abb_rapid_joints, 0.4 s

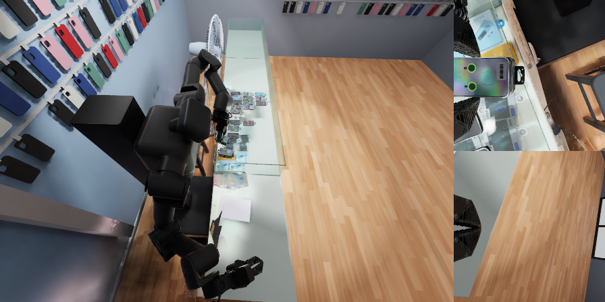R joints 11 -16 -45 -134 19 57 82, 374 -447 340, 75 29 -60, 38 -93 2, 0. L joints -17 99 -49 -142 -63 -48 -44, 158 320 196, 1 1 -100, 38 93 1, 54. Camera 224 -425 1208, -2 53 -85, 100 5 0
T_ROB_R: MoveAbsJ [11.2,-16.4,-44.7,-133.6,19.1,56.6,82.3], vmax, fine, tool0;
T_ROB_R: g_MoveTo 0.0;
T_ROB_L: MoveAbsJ [-16.9,98.8,-49.4,-141.8,-63.5,-47.8,-44.5], vmax, fine, tool0;
T_ROB_L: g_MoveTo 54.2;

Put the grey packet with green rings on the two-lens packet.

T_ROB_R: MoveAbsJ [10.7,-16.6,-43.2,-133.6,18.5,56.4,81.6], vmax, fine, tool0;
T_ROB_L: MoveAbsJ [-16.8,98.6,-49.6,-141.8,-63.5,-47.8,-44.5], vmax, fine, tool0;
T_ROB_L: g_MoveTo 47.0;
